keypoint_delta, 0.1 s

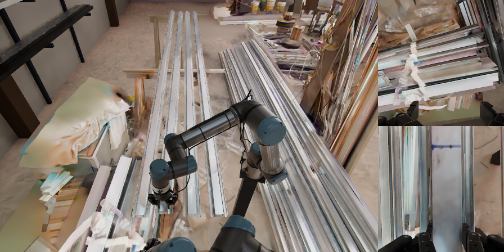R -116 992 521, 0 100 0, 100 0 0, 42. L -154 745 189, -45 88 15, -30 1 -95, 88. Camera 1920, 0 67 75, 100 -1 0

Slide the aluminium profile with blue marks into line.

R501502491542500500460500500
